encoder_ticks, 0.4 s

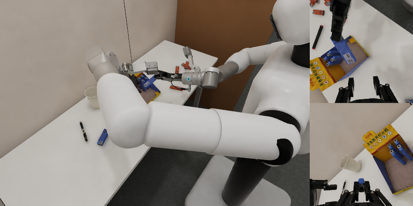R joints 54 27 -79 -115 85 -35 -66, 488 16 206, 92 25 -29, -5 -67 -74, 11. L joints -114 39 121 -71 -37 -27 -59, 508 128 205, 5 -57 -82, -69 57 -44, 39. Camera 64 535 750, 44 -51 -74, -77 -64 -1
2658,2357,1146,741,3016,1644,1301,11,753,2491,3427,1244,1623,1746,1379,39

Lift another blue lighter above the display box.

2718,2379,1162,742,3100,1761,1264,0,741,2556,3454,1171,1865,1642,1515,40
